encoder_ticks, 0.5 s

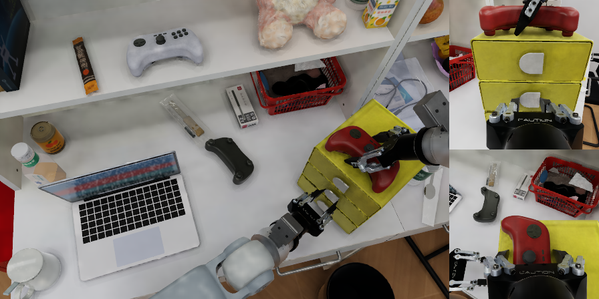R joints 94 38 -152 119 111 -21 -2, 462 -287 230, 45 24 -86, 48 -87 1, 80. L joints 39 -67 39 -105 -36 26 -8, 406 -231 116, 44 -81 -39, -88 -48 0, 37. Camera 175 73 922, 45 -10 -89, -21 -98 0
3116,2481,315,3399,3307,1805,2029,80,2492,1281,2492,857,1638,2340,1953,37

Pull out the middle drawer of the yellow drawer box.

3110,2481,312,3400,3307,1803,2030,82,2515,1346,2491,801,1637,2325,1952,0
